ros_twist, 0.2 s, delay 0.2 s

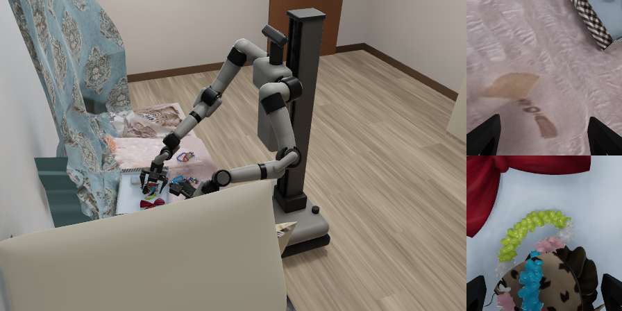R 626 -19 29, 36 22 -90, 89 -37 27, 81. L 561 298 121, 49 -42 -76, -66 -75 -1, 61. Base. Camera 785 1517 1242, -29 -77 -56, -94 35 0

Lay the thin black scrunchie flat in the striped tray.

right_twist: {linear: {x: -0.021, y: 0.026, z: 0.015}, angular: {x: 0.03, y: 0.00, z: 0.06}}
right_gripper: {position: 0.084}
left_twist: {linear: {x: 0.000, y: 0.000, z: 0.000}, angular: {x: 0.00, y: 0.00, z: 0.00}}
left_gripper: {position: 0.063}
cmd_vel: {linear: {x: 0.000, y: 0.000}, angular: {z: 0.00}}
